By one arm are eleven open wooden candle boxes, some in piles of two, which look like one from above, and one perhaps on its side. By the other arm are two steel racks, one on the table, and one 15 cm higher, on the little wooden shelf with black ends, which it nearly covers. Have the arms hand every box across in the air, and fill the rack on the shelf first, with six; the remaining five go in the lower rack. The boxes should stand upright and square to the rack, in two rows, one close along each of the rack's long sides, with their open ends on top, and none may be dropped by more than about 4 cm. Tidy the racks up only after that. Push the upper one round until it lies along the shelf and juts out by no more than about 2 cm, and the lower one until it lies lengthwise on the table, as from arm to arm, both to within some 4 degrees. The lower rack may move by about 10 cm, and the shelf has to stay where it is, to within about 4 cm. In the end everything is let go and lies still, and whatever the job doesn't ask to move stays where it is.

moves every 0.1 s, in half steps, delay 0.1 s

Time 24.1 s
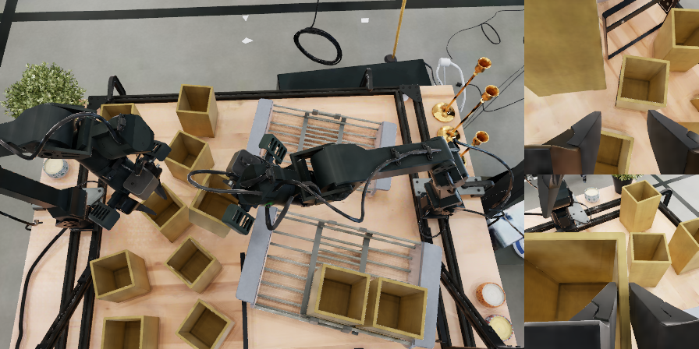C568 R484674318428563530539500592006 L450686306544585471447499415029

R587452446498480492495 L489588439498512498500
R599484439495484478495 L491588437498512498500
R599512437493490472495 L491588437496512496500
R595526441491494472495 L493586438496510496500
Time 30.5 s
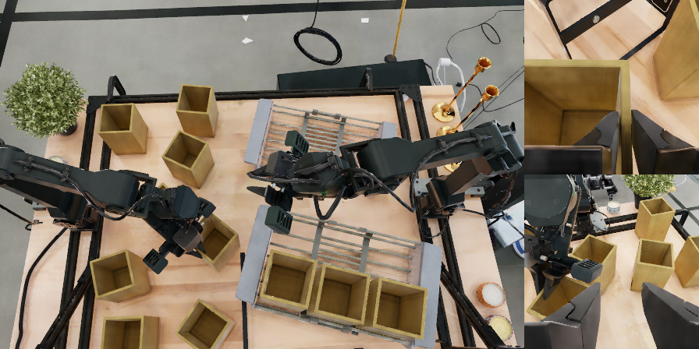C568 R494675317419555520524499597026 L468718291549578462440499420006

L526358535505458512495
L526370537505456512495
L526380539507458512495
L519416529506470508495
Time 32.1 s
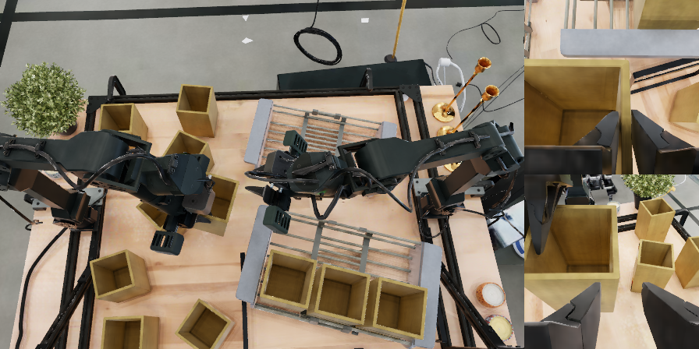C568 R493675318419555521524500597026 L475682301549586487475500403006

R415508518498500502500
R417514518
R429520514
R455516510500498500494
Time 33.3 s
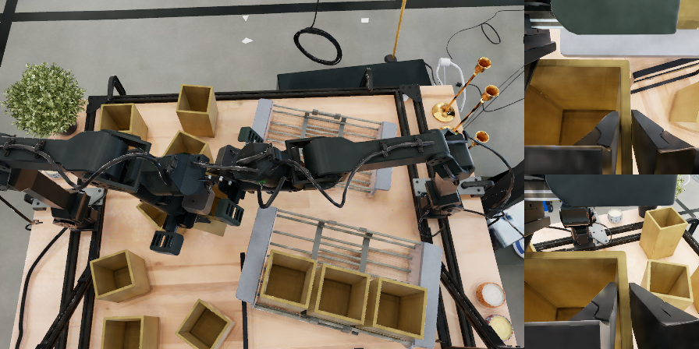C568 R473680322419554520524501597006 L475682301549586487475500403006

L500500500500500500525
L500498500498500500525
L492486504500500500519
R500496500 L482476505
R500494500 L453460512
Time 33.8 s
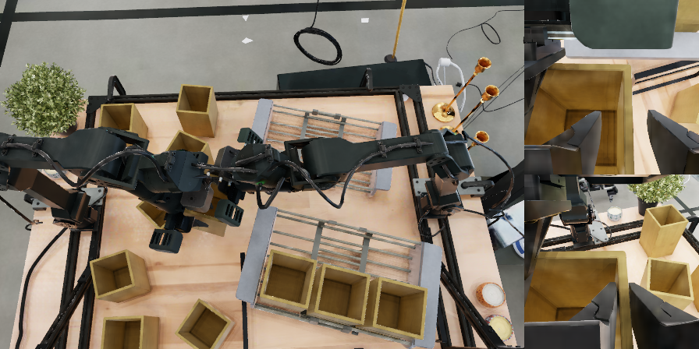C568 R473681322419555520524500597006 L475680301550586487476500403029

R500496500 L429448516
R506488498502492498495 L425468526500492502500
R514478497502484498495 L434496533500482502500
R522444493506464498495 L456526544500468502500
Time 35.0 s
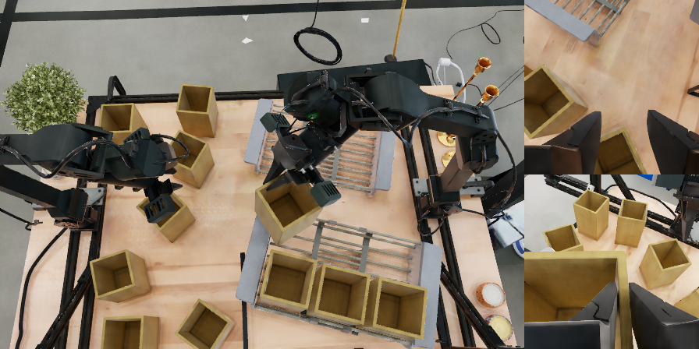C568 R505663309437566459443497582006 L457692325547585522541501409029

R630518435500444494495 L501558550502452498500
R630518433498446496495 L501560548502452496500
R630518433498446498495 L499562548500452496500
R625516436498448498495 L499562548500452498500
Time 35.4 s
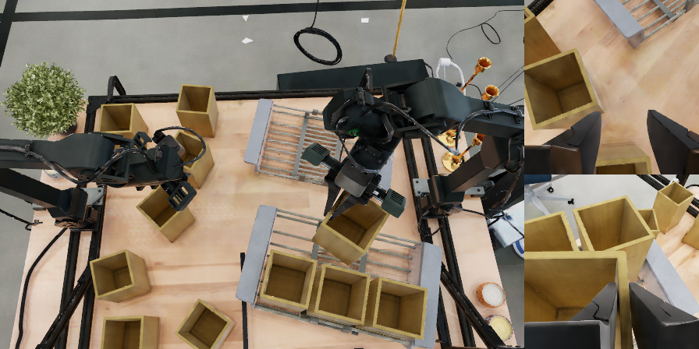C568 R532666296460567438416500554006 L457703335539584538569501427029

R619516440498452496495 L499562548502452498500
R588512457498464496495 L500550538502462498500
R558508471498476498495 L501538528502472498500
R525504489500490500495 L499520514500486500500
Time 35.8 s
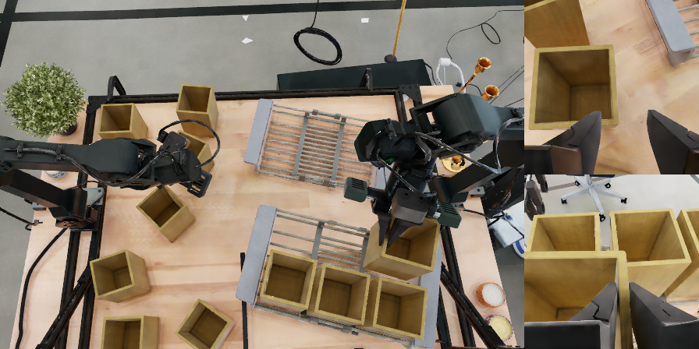C568 R552668285480567428404501528006 L457714344528583549587500451029

R508502494 L498508504
hold
hold
hold
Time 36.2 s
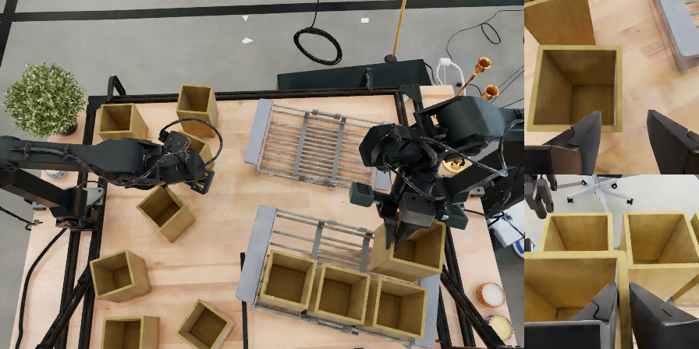C568 R554668284482567428403501525006 L457716345526582550589500455029

hold
R501510486 L502512506
R499520474 L505522512
R497550480 L513542525
R498574494 L518554533
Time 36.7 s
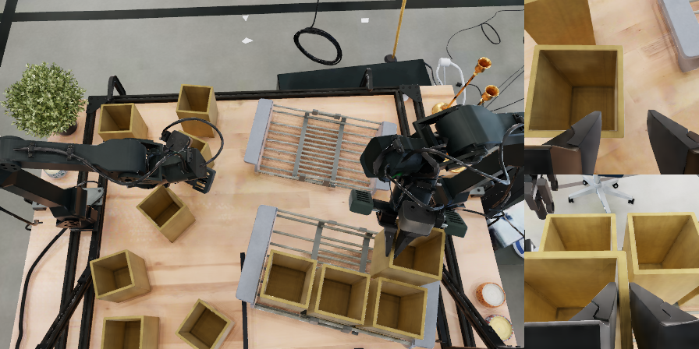C568 R554671281482567428403501525006 L458719347526583550589500455029

R498570502 L514552531
R500552504 L511540525
R500530502 L507524514500500500490
R500520500 L504516508500500500490
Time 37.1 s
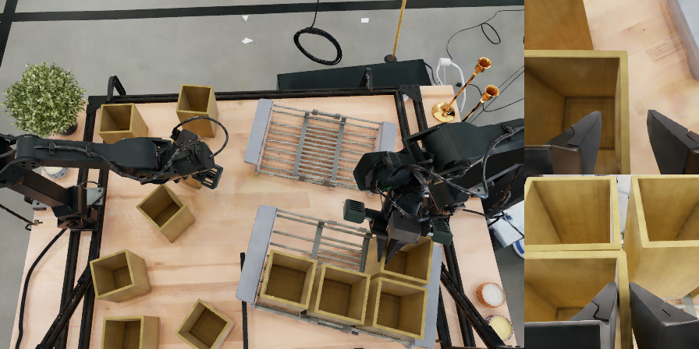C568 R554683281482567428403501525006 L461728352526583550589500455028

R500508502500500498521 L502508502500500500474
R500502502500500498521 L500504502502500500479
R503488514500500500516 L500502502500500500491
R507476524 L500502500500500500495
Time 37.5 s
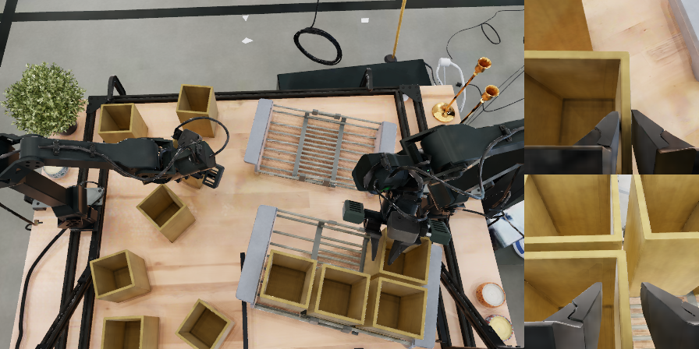C568 R554684282482567428403502525025 L461729353526582551589500455006

R506456546500504500500 L500482500500500500495
R503442562502508498500 L500464500500500500495
R473452587504532496500 L525428485500518500495
R445470603506554494500 L550402473500536500495
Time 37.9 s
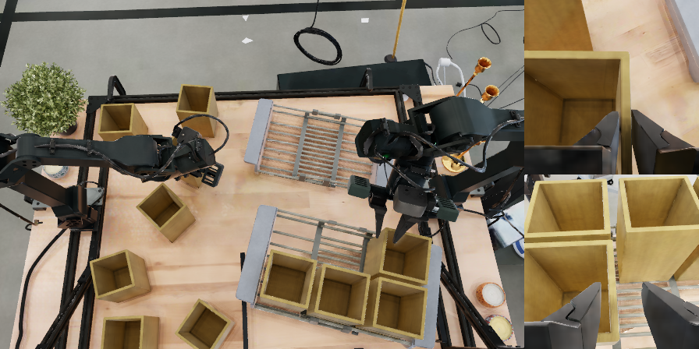C568 R555675292479567429405501530026 L462724352526583550589500454006

R424490614506568492500 L576394456500560500495
R418502618506570492500 L589404447500572500495
R416508618506570492500 L599410441500580500495
R414510618504572492500 L601412441502582500495
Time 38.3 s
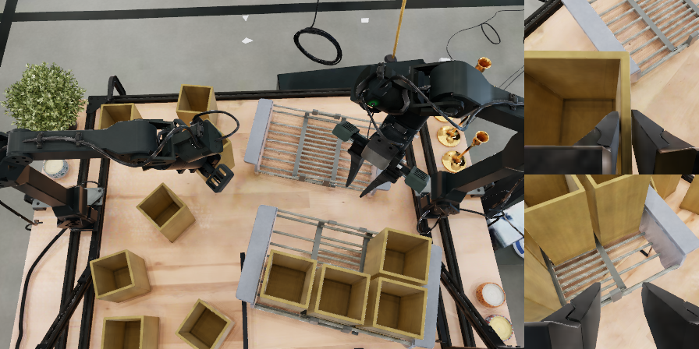C568 R540673315454572448428503569026 L477705343544583534562499422006

R416510618504572492500 L595418447502582498495
R418510618504570492500 L591422451502580496495
R422510614504566494500 L564442465502558496495
R424510610504564496500 L539462478502536498495
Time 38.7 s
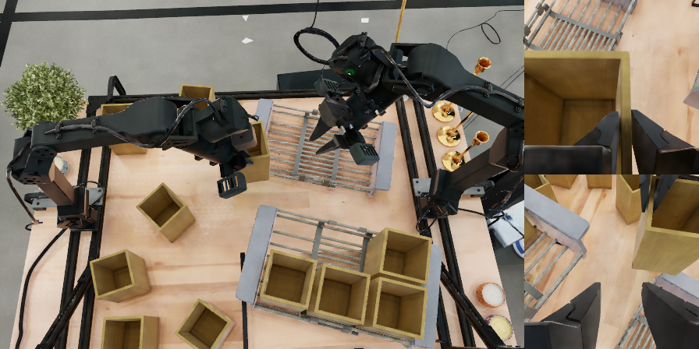C568 R524675338439576478469503595026 L496690333556582506512499401006

R446508581502546496500 L516484493500514500495
R465506552502530498500 L506492496
R485504521500514500500
R496502508
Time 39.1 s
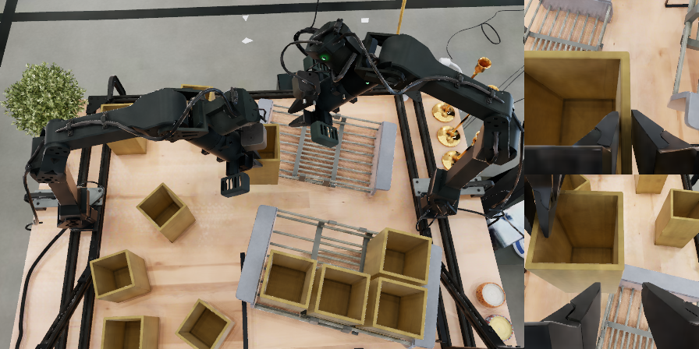C568 R514677352437578497497501600026 L499687331557582500501499400006

hold
hold
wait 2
R488506499
R476508499
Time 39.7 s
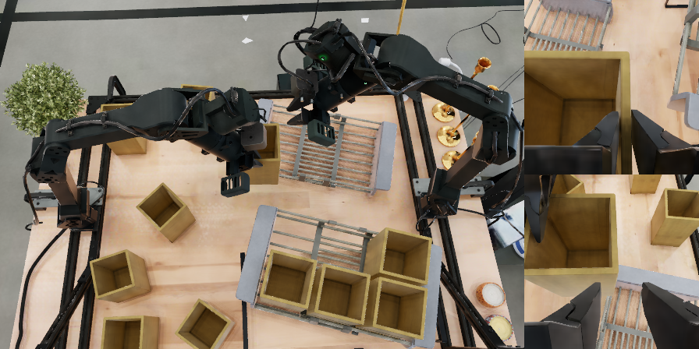C568 R513677353437578498499501600026 L499687331557582500501499400006

R448520497
R428530496500498498500
R432536494
R444534497
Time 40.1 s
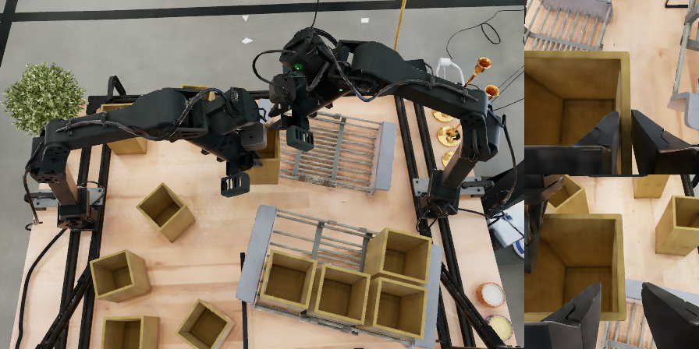C568 R503682352438578497497501600026 L499687331557582500501499400006

R466526500500502500494
R480516501500502502494
R492508500500500500476
R496504500500500500480
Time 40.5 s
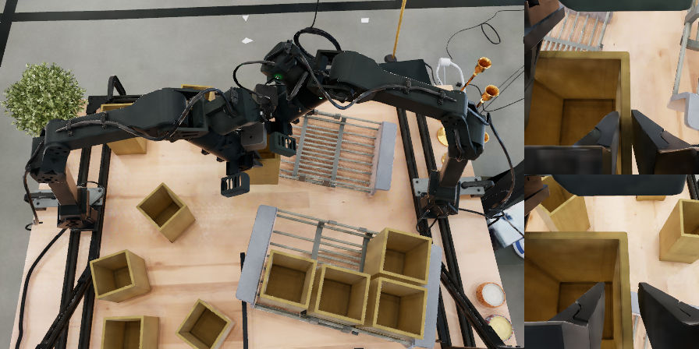C568 R496686352438578498498501600015 L499687331557582500501499400006

R498502500500500500491
R500502500500500500495
R500502500500500500495
R500504500500500500495
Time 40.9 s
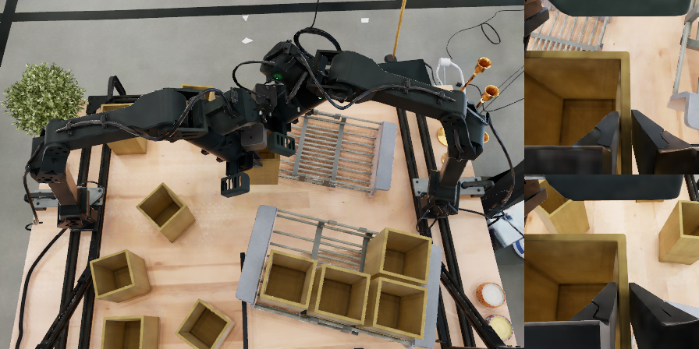C568 R496686352437578498498501600006 L499687331557582500502499400006

hold
hold
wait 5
L500498502500500500525
L498500500500500500525
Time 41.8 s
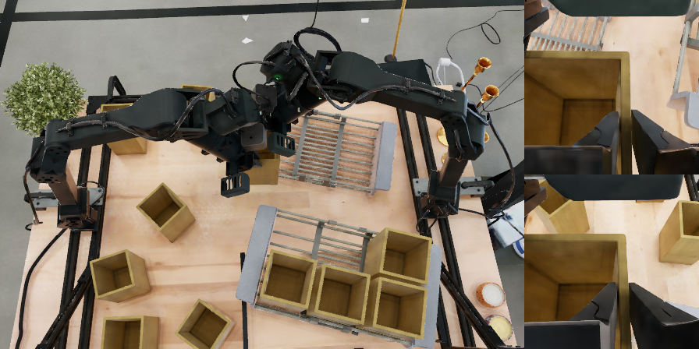C568 R496687352437578498498501600006 L499687331556583500502499400008

L488486499500500500519
L478478501
R500496500 L446464499
R500494500 L420454498
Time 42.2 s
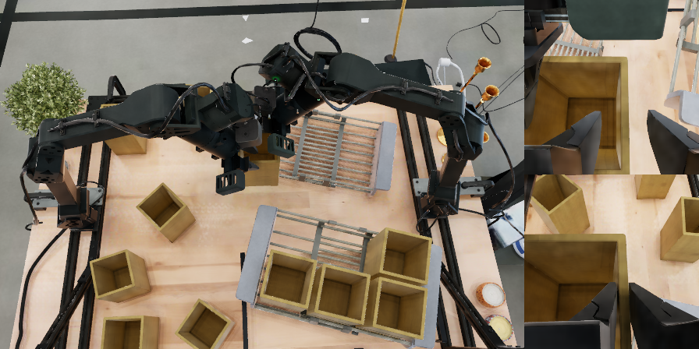C568 R496688351438579498498501600006 L496683331558582500502499400029

R508486496500502502495 L407478517500502502500
R517480491500504500495 L408506535
R537458474502510502495 L417542562500506502500
R554440459502514502495 L424560580500508502500
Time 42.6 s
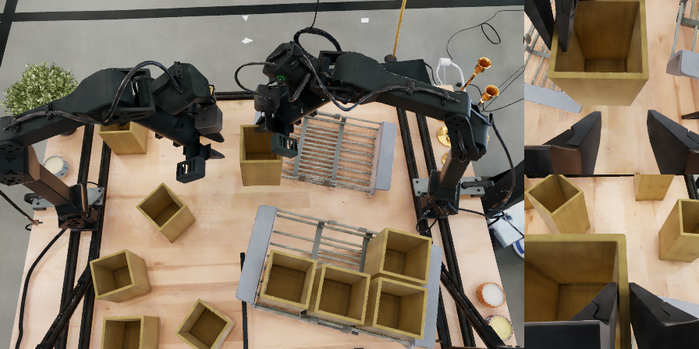C568 R498685350438578499499501600006 L478679337558582500501499400029

R573424444502518504495 L433574591498508500500
R583424436502520506495 L437576593498506500500
R586442420502518504495 L443578593500506498500
R587456408500516502495 L443578593500506498500
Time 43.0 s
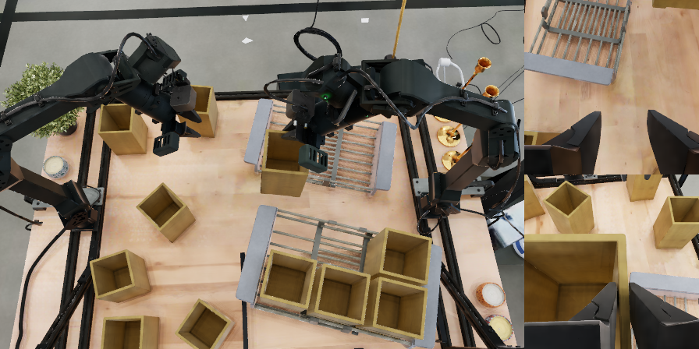C568 R512670338435576508511498599006 L465692355559581497497499400029

R585486398498514498495 L443578591500506496500
R584502392496514496495 L443578591498506496500
R576516394494510494495 L445576587498506494500
R571520400496508494495 L450572583500506494500
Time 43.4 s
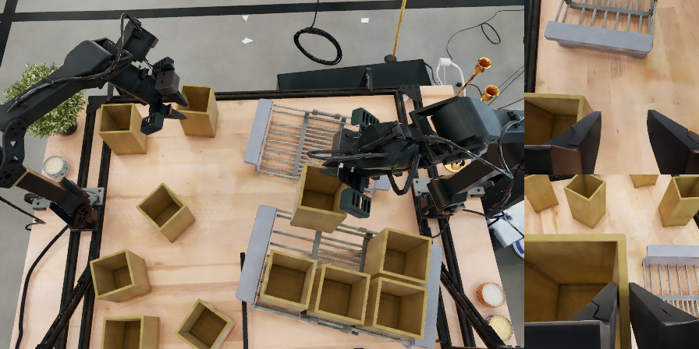C568 R529667317438577514520498598006 L454707374562578495493500400029

R552516429498506498495 L465554558
R534510454498504500495 L476536537
R515506481 L489516513
R504502494 L496506504
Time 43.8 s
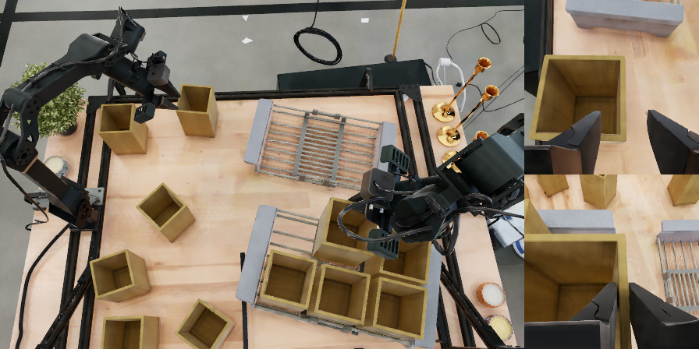C568 R539669303439578515524500597006 L447716385564577495491500400029

hold
L500504496
L498504496
L498504496
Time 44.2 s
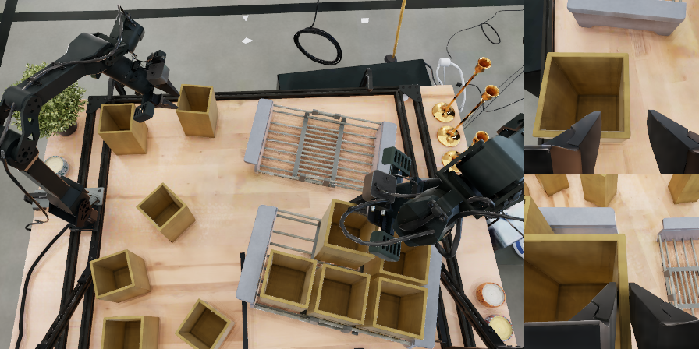C568 R539669303439578515524500597006 L447716386564577494490501400029

hold
hold
hold
R507506484 L508510498
R512514471 L514522495
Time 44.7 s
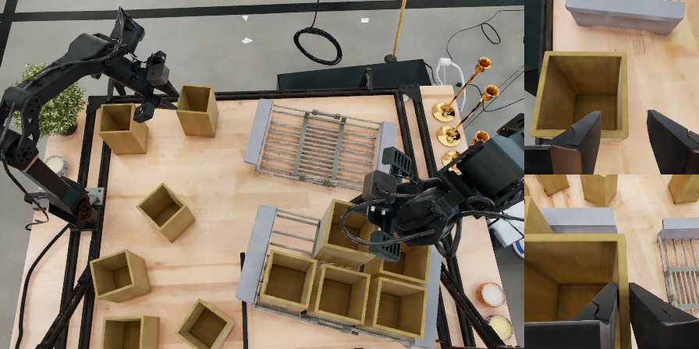C568 R539669303439578515524499597006 L447716385564577494490500400029

R511544475 L530540492498500498500
R507568490 L538554492
R504564502498500500495 L536550494
R502550504 L530538498
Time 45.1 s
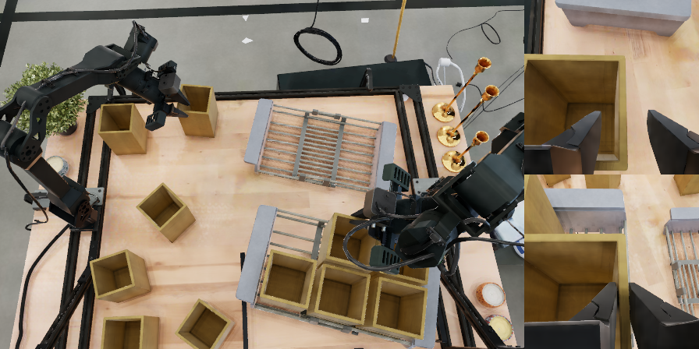C568 R541679299439578516524499597006 L453724384564576493490499400029

R502532504 L518522499500500500490
R500522502 L510514499500500500490
R502508500500500500521 L504508500500500500474
R502502498500500500521 L502504500500500500479
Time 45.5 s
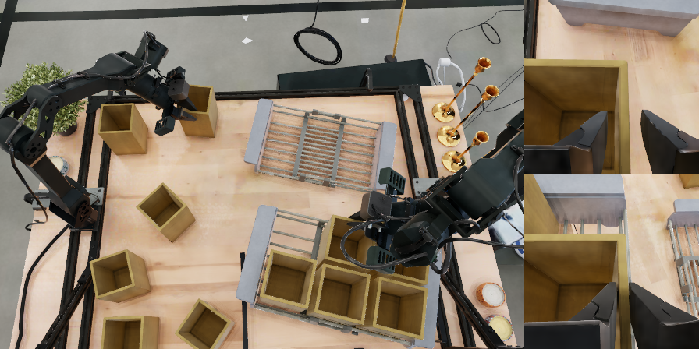C568 R542684300439578515524500597008 L457729383565576493490500400015

R510488497500500498516 L500502500500500502491
R520476495 L500502498500500502495
R528456495 L500484500500500500495
R530442498 L500466498500500500495
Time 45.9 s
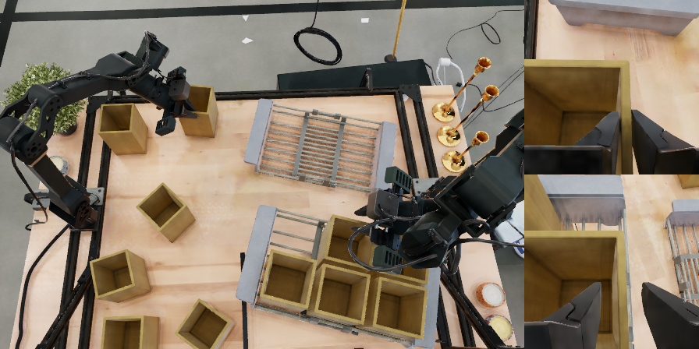C568 R544681299439578515524500597026 L457729383564576493490500401006

R497450524500506500500 L511434475500506500495
R461466550500510500500 L525408451502512500495
R426486574500514500500 L536408422500518500495
R412496583502514498500 L543416406500522500495
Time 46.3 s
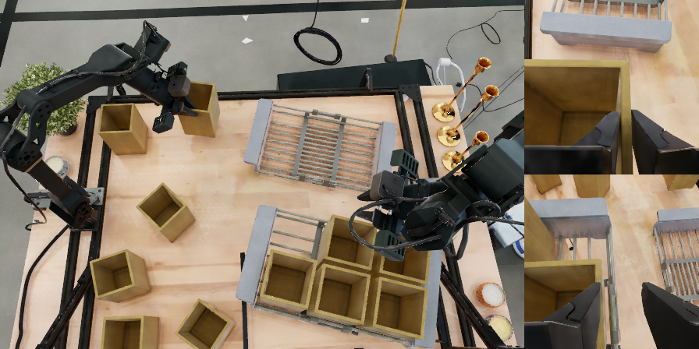C568 R541672306440578518529501596026 L460716377563577489485499401006

R403506587502516498500 L547424396500524500495
R405510587502514498500 L548428394500524500495
R405514589500514498500 L550430392500524498495
R405514589500514500500 L550432392500524498495
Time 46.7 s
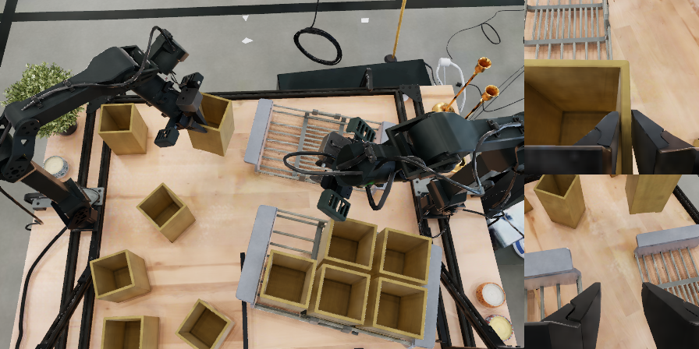C568 R522673324443578525540500592026 L469701356560577479469498405006

R410512581500512500500 L545436396502524498495
R414512578502510500500 L543440402502522498495
R439510557502506500500 L532458430500516500495
R460508536500504500500 L520472455500510500495
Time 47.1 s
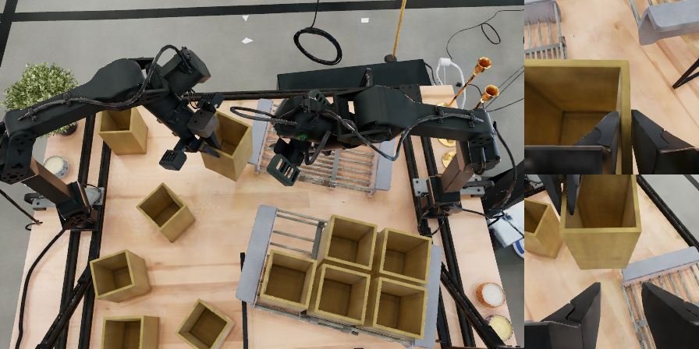C568 R505676340445578530547499588026 L479689336557576470454499411006

R483504515 L509488482
R494504504 L504494496
hold
hold
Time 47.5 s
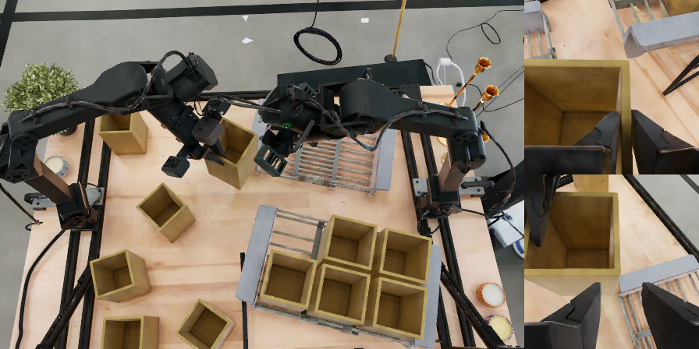C568 R501677344446578531548499588026 L480687332556577468451499413006

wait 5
R490502505
R479504513
R457516526
R440526537498502502500
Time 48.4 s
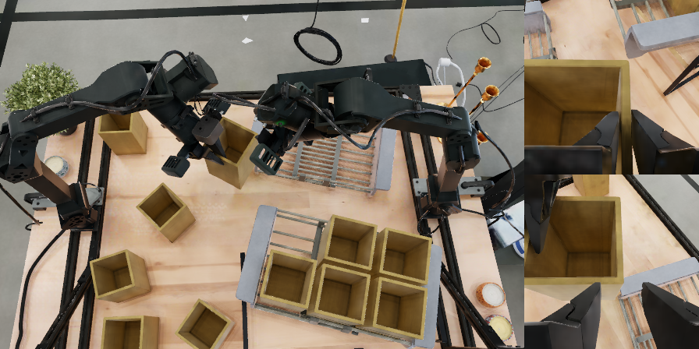C568 R498678345446578530548499588026 L481687332556577468451499413006

R442532535
R452534528
R471522515500498500494
R484514507500498500494
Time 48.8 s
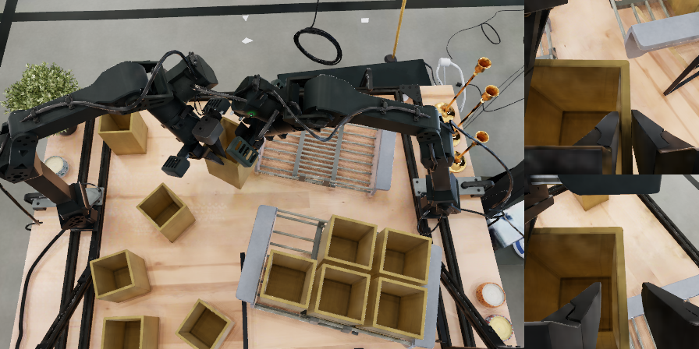C568 R488685351446578530549501587025 L481687332556577468451499413006

R494506504502500500476
R498504502502500500480
R500500500500500500491
R500500500500500500495
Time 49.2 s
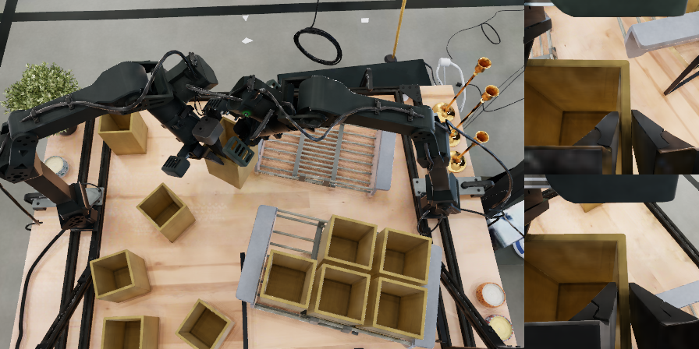C568 R486686352445578530548501587006 L481687332556577468451499413006

R500500500500500500495
R500502500500500500495
L498498498500500500525
L498498500500500500525
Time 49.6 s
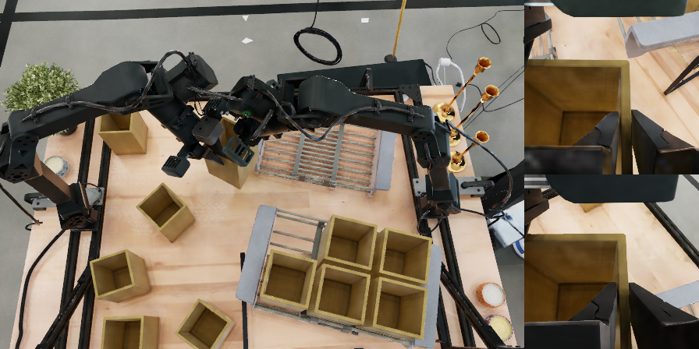C568 R486686352445578530548501587006 L481687332556577468451500413008

L488488505500500500519
R500496500 L479480513
R500496500 L453464526
L430454536
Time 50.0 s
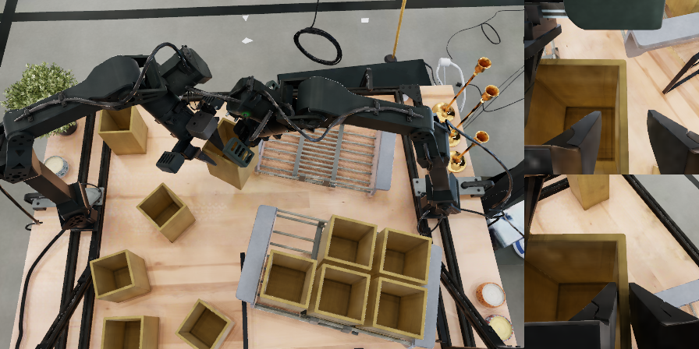C568 R486687352446579530548500588006 L477683334556576469452500413029

R504490492 L420482536500504502500
R509480484500498502495 L422512528500506504500
R520448463501494510495 L425562508502512506500
R531424446501492516495 L424592494504516506500
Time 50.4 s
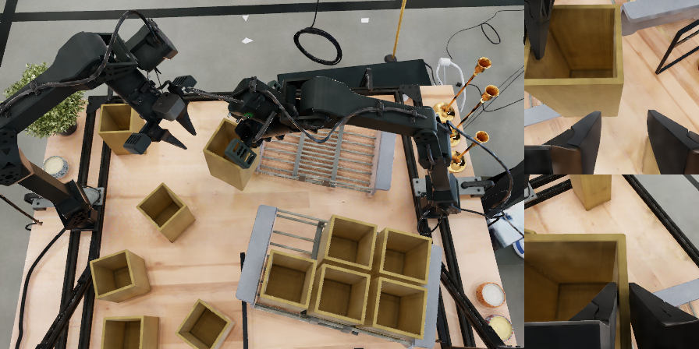C568 R488684350444578529547500588006 L462681340555577467449500414029

R546414422501488514495 L431612482504520508500
R559420411501486512495 L437616477504520508500
R575450400500482502495 L443612475504520506500
R586480394500480494495 L447606477504518506500
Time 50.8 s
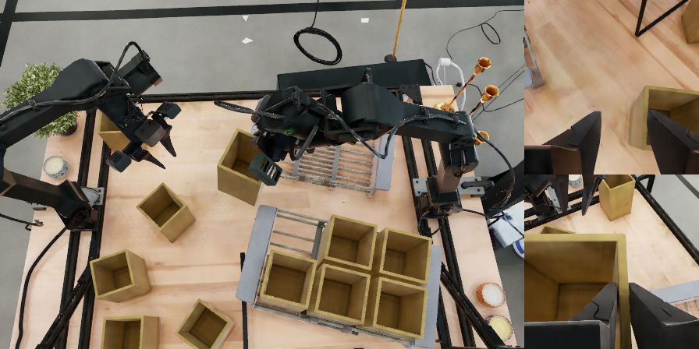C568 R497668334435572525539503592006 L448701337547580462438499422029

R586508394501480486495 L463576484504514504500
R583520398501482486495 L477550489502508502500
R560520427501488490495 L488522495
R538516454500492492495 L494510498
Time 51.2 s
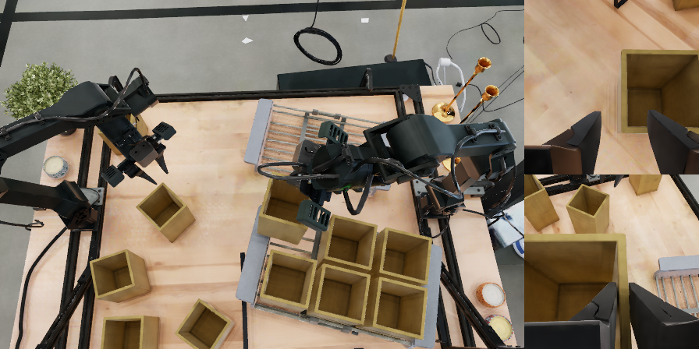C568 R514668313438577517526500596006 L442715334542581460431500427029

R515510481
R504504492
hold
hold
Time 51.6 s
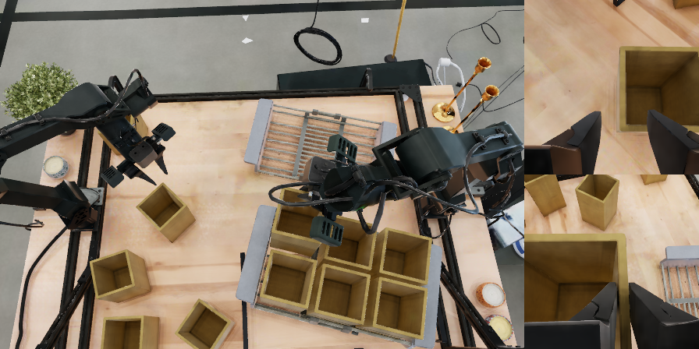C568 R517670309440578515524499597006 L441715334542581460431500427029

hold
R501508486 L504512496
R502516468498500502495 L509522490
R501542476 L519542479
R500564492 L527558473500502502500
R500562504 L525552475
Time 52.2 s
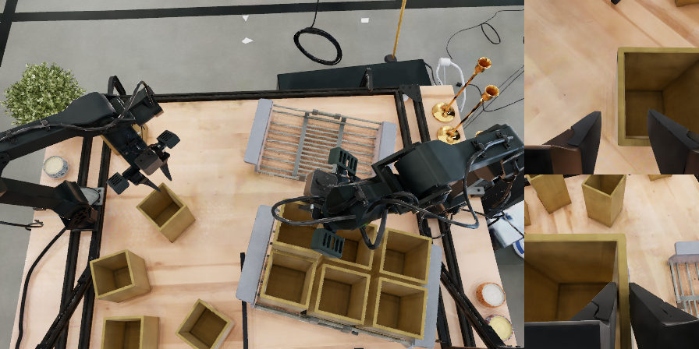C568 R518675305439578515524500597006 L444721330542581460431500428029

R500552504 L519542481
R500532502 L513526491500498500490
R500522502 L508516494500498500490
R502508500498500500521 L504508496500500500474
